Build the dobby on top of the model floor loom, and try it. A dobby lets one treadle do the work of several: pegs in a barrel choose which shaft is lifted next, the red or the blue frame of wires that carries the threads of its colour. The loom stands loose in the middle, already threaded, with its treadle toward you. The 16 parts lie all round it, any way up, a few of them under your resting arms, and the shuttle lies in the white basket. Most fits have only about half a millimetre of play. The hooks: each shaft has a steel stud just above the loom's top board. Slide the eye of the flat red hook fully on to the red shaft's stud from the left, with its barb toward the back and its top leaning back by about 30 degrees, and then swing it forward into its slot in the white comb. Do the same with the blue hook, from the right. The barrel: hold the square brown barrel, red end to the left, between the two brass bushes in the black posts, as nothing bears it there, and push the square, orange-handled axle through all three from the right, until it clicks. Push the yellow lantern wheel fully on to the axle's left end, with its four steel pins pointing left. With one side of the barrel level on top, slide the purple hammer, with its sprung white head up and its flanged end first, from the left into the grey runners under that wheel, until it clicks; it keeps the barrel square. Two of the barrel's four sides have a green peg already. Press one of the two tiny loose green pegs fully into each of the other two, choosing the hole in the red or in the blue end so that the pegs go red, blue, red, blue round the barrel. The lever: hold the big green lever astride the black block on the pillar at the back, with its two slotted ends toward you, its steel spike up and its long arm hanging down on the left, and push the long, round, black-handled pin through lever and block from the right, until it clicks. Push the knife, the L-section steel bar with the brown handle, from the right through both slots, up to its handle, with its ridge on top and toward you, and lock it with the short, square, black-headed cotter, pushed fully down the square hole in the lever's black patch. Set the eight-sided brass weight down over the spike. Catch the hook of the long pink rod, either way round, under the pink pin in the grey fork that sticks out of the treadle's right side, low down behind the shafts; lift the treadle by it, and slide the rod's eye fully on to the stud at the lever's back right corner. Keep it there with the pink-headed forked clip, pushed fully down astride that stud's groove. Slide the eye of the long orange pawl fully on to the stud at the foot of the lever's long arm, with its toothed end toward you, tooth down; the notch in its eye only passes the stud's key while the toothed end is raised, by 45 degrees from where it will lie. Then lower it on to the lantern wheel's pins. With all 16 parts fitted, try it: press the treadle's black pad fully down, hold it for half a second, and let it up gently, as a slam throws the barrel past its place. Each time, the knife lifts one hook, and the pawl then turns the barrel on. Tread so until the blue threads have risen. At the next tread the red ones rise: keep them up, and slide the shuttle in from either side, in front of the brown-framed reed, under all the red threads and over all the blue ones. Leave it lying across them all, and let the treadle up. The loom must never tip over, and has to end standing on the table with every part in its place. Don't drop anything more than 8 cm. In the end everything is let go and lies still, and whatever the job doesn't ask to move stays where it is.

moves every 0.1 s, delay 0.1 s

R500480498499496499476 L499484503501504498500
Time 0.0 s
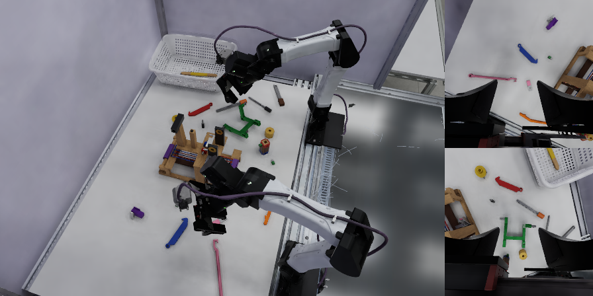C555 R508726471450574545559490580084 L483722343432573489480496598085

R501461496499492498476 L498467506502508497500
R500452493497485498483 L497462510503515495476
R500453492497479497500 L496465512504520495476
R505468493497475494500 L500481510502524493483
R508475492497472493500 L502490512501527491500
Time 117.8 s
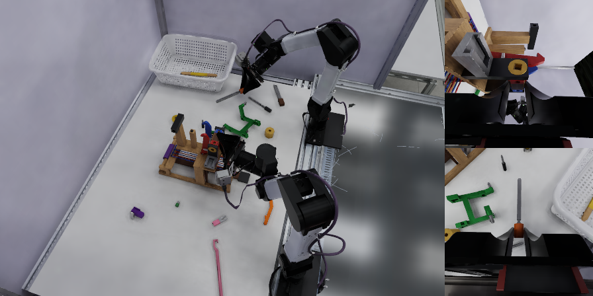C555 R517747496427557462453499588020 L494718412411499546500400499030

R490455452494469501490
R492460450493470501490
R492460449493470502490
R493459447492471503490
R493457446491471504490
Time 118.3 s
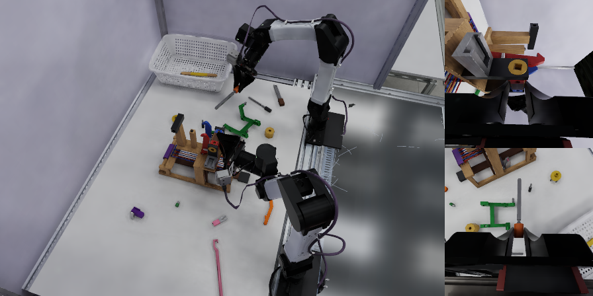C555 R511734482446559440425500567020 L494718412411499546500400499030

R495459446491473504490
R497461448490475504490
R500466455490480504490
R500470459490485503490
R500474464491489503490
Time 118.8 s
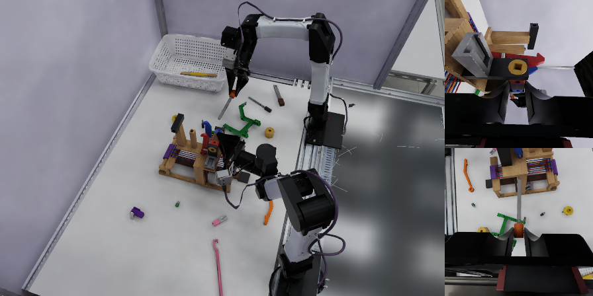C555 R508725465467556424409500540020 L494718412411499546500400499030

R498475467492491503490
R497476471492493504490
R496479479492495503490
R496481482492497503490
R495482483493499503490
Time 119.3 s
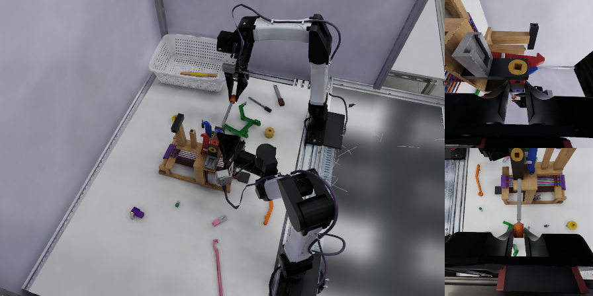C555 R507722457475555420405501531020 L494718412411499546500400499030

R495483482493499503490
R495483481493500503490
R494483483493500503490
R495483483493501504490
R496483485493500504490
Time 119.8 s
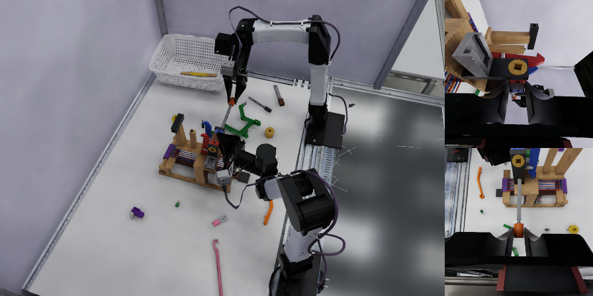C555 R506722453476555420405502530020 L494718412411499546500400499030

R498483487493500504490
R499481489494500504490
R499481490494500504490
R500481490494500504490
R500482491494500504490
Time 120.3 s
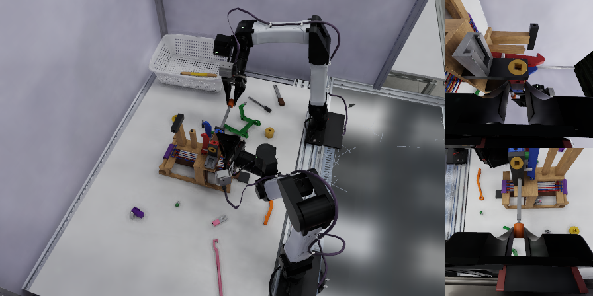C555 R506722452476555420405503530020 L494718412411499546500400499030

R500483492494500504490
R500486494495500504490
R499491496497499503490
R499496498
hold
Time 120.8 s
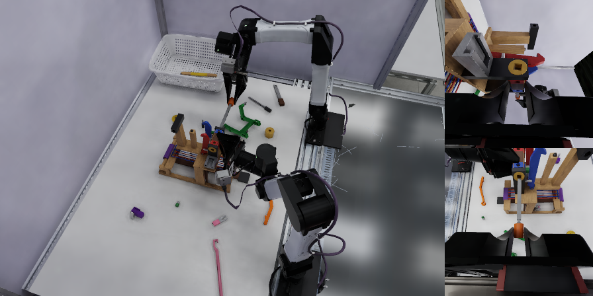C555 R506718450474549417405501530020 L494718412411499546500400499030

hold
hold
hold
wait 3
R500502501
R500503501
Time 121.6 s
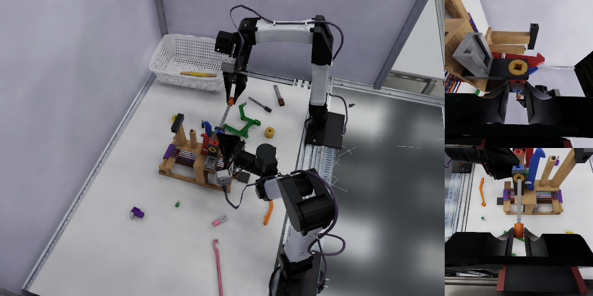C555 R505717450474549417405500530020 L494718412411499546500400499030

R501503501
R500503501
R500503501
R500503501
R500502501
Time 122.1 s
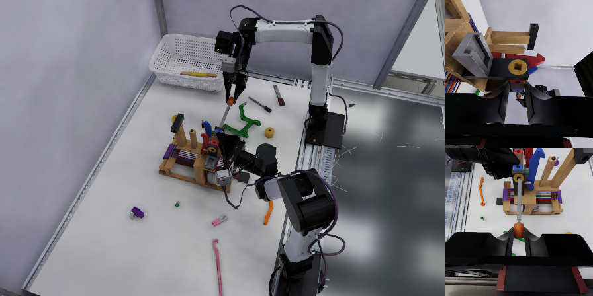C555 R505717450474549417405499530020 L494718412411499546500400499030

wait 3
R500501500
R500501499
hold
R501501498
R501501497
R501501497500500499490
R501501498
hold
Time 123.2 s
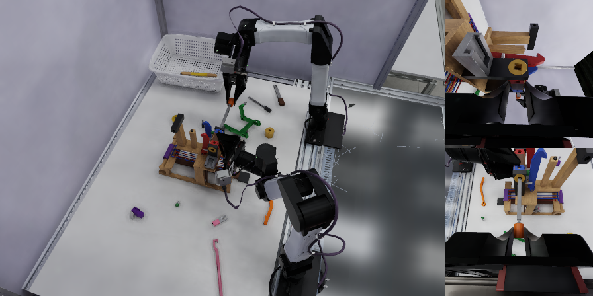C555 R506717449475549416404500529020 L494718412411499546500400499030

hold
hold
hold
hold
hold
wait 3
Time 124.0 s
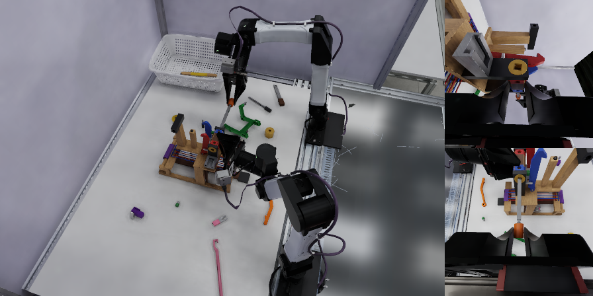C555 R506717449475549416404501529020 L494718412411499546500400499030

hold
hold
hold
hold
hold
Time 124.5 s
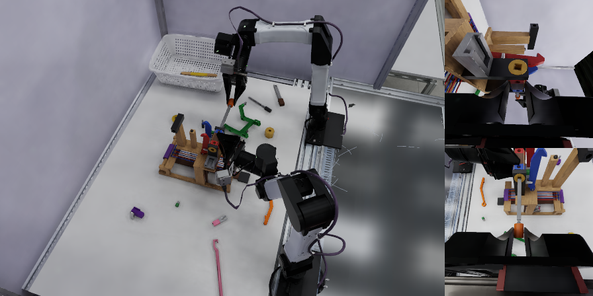C555 R506718449475549416404501529020 L494718412411499546500400499030

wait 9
R500500499
hold
R499500498
hold
hold
R499500499
hold
R499500498
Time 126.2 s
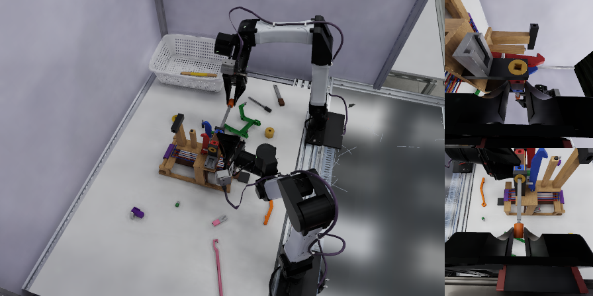C555 R505718448475549416404501529020 L494718412411499546500400499030

hold
hold
R499500499
R499500499
R499501498
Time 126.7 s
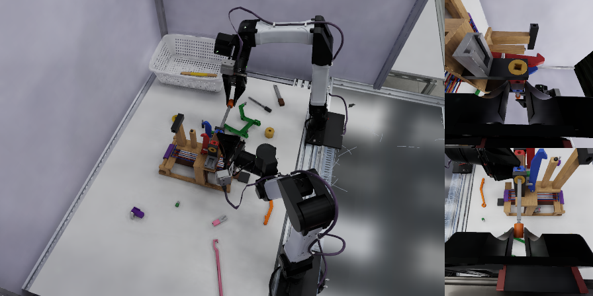C555 R505717448475549417404501529020 L494718412411499546500400499030

R500501498
R500500498
hold
hold
hold
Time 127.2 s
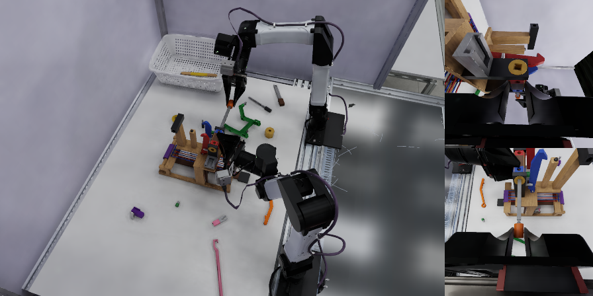C555 R505718447475549417404501530020 L494718412411499546500400499030

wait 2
R499500498
R499500498
R499500497
R499500498
R499500497
R499500497
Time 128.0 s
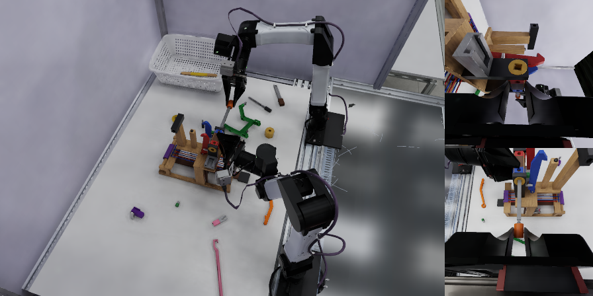C555 R505718447475549417404501530020 L494718412411499546500400499030

R499500497
R499500497
R499501497
R499501496
R499501496
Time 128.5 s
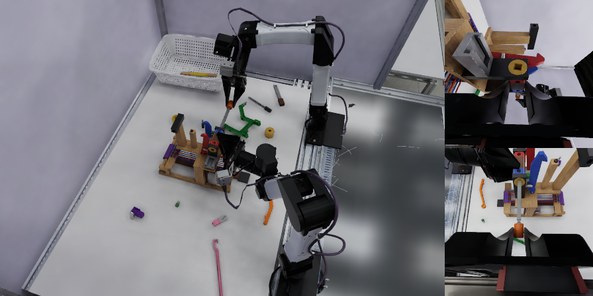C555 R505717446475549417405501530020 L494718412411499546500400499030

R499501497
R499501497
R499501497
R499501497
R499501497
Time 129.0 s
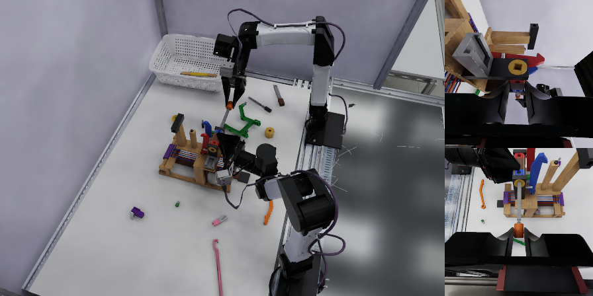C555 R504717445474549417404500530020 L494718412411499546500400499030

R499501497
R499501497
R499500497
R499500497
R499500497
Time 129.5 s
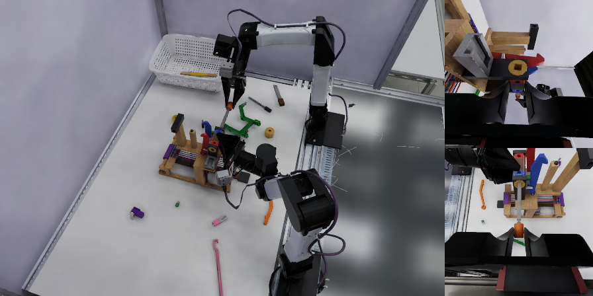C555 R504718445474549417405501530020 L494718412411499546500400499030

R498500497
R498501497
R498501497
R498501497
R498501497
R498501497
R499501498
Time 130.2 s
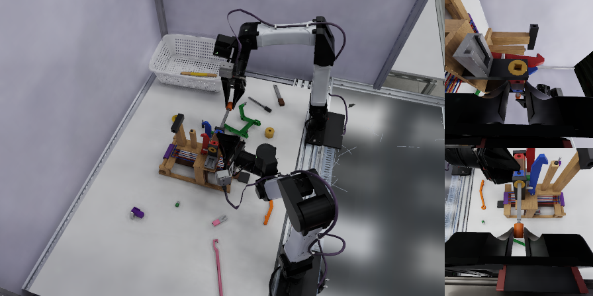C555 R504717444474549417405501530020 L494718412411499545500400499030

hold
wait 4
R498500497
R498500495
R497500493
R496500492
